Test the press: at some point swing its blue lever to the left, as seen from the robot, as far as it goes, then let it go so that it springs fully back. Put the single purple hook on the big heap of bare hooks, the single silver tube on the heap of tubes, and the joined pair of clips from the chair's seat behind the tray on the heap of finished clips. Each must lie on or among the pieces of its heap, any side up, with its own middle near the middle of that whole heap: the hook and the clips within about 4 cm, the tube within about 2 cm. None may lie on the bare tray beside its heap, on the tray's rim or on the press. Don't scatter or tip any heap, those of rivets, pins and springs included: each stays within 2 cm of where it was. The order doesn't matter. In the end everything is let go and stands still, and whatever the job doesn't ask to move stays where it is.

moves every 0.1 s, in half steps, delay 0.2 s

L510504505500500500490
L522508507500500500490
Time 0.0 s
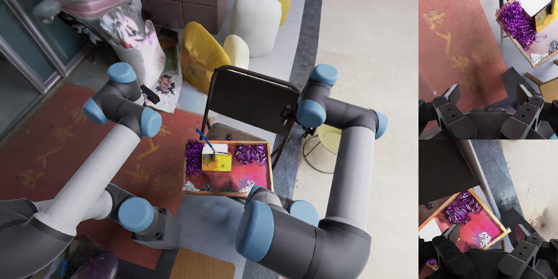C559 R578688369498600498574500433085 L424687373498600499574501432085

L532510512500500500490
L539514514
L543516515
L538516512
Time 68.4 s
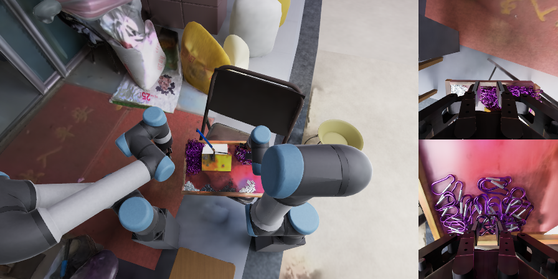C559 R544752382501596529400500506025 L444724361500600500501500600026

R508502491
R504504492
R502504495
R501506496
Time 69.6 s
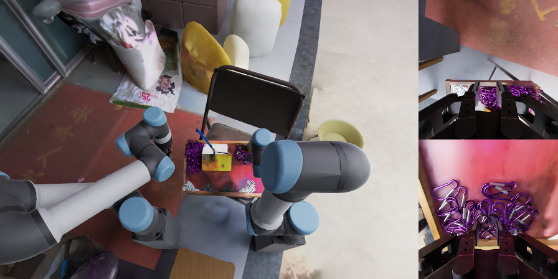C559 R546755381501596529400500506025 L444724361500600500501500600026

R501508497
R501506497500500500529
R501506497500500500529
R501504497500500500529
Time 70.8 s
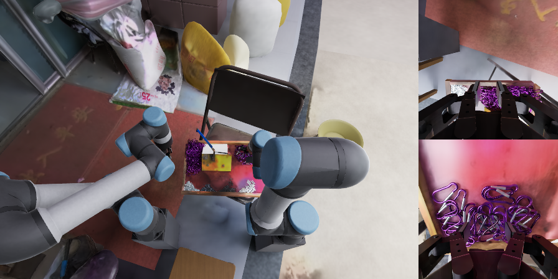C559 R546756380501596529400500506054 L444724361500600500501500600026

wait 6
R501486502500500500509
R501474502500500500509
R501464502500500500509
R501456502500500500509
R499462503
R499460503500500500514
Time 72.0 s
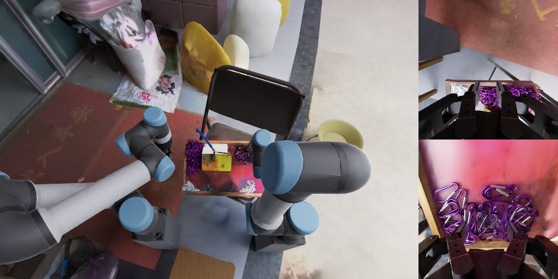C559 R546754380501596529400500506061 L444724361500600500501500600026

R499458503500500500514
R501454502500500500514
R501450502500500500514
R501448502502500499505
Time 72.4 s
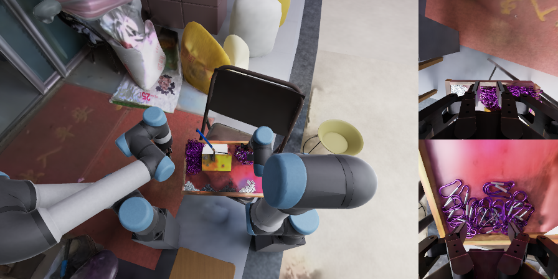C559 R546749380501596529400500506067 L444724361500600500501500600026

R499448503
R499446503502500499509
R499446503500500500509
R501446502500500500509
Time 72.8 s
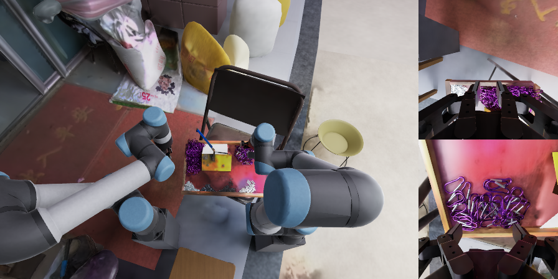C559 R546744380501596529400500506076 L444724361500600500501500600026

R501446502500500500509
R500458500
R500470500
R501480502
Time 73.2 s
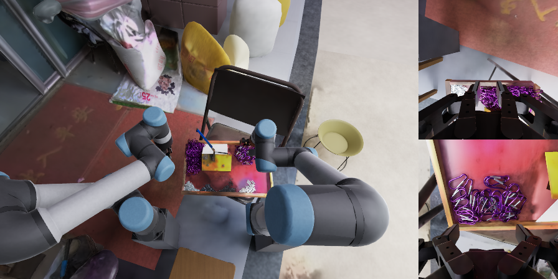C559 R546739380501596529400500506085 L444724361500600500501500600026

R501488502
R499492503
R499496503
hold
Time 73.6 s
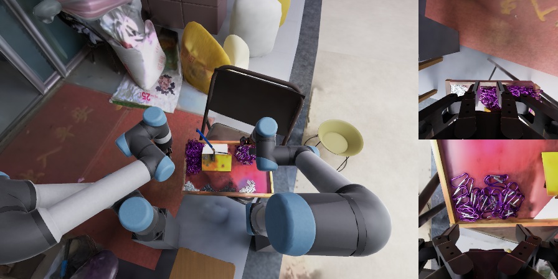C559 R546735380501596529400500506085 L444724361500600500501500600026

hold
hold
hold
hold
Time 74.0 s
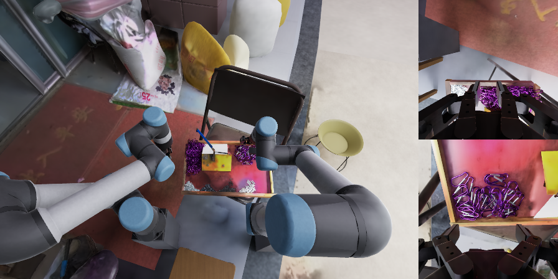C559 R546735380501596529400500506085 L444724361500600500501500600026

hold
hold
hold
hold
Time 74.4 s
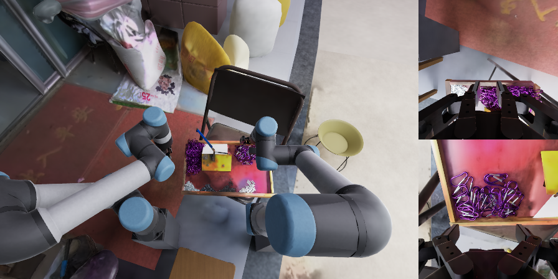C559 R546735380501596529400500506085 L444724361500600500501500600026

hold
hold
hold
hold
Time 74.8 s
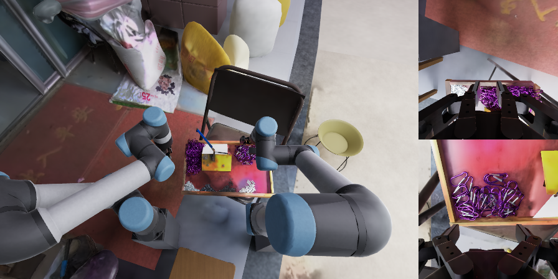C559 R546735381501596529400500506085 L444724361500600500501500600026

hold
hold
hold
hold
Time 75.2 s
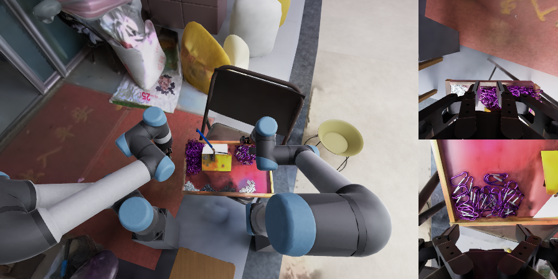C559 R546735381501596529400500506085 L444724361500600500501500600026

done
